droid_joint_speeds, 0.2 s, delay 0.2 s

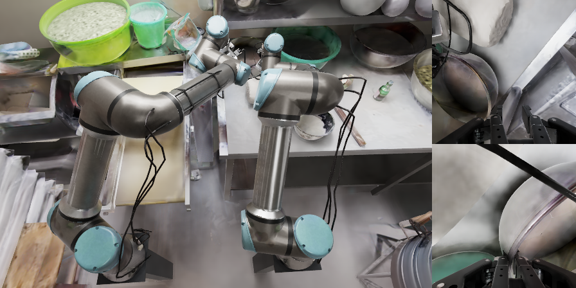R joints 80 -41 74 -161 -91 31, 899 -342 104, 61 -13 -78, 56 77 31, 9. L joints 51 -47 63 -133 -77 -70, 801 -100 196, 49 -10 -87, -47 81 -36, 33. Camera -115 -24 943, 52 -2 -85, -6 -100 -1

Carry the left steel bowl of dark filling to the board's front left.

[-0.05, 0.00, -0.01, 0.04, 0.14, -0.18, 1.00, -0.01, 0.10, -0.12, 0.02, 0.00, 0.00, 0.62]
